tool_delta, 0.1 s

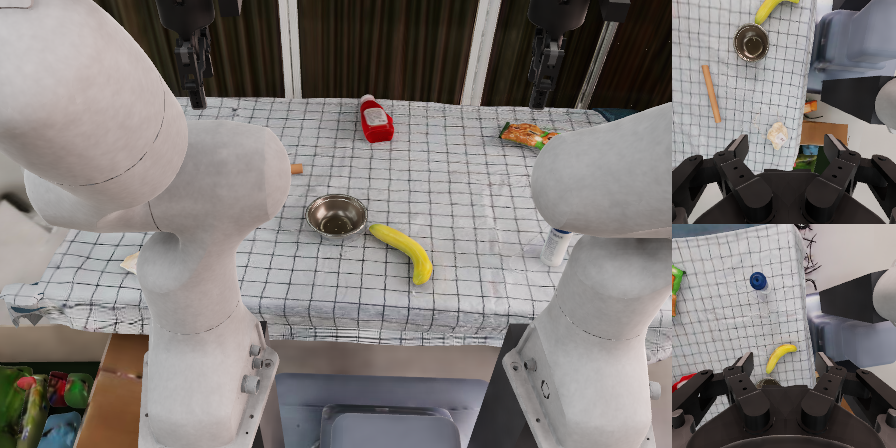R 301 469 770, 1 100 0, -21 0 -98, 72. L -205 473 779, 2 100 -1, 5 -1 -100, 85. Camera 903, 0 70 71, 100 0 0

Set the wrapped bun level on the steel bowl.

R483499539499499516499 L474497539499498499500
